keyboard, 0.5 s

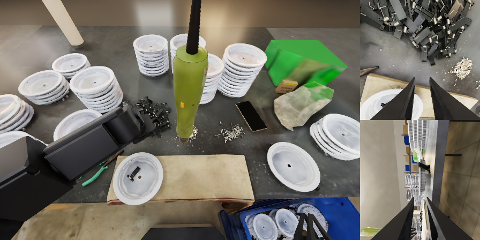R 401 503 -32, 19 0 98, 0 100 0, 25. L -123 467 228, 12 98 19, 88 -19 44, 29. Camera 539, 1 84 54, 100 -1 0

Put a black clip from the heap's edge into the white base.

L> d5 f13 w20 i1 q4 l1 z3
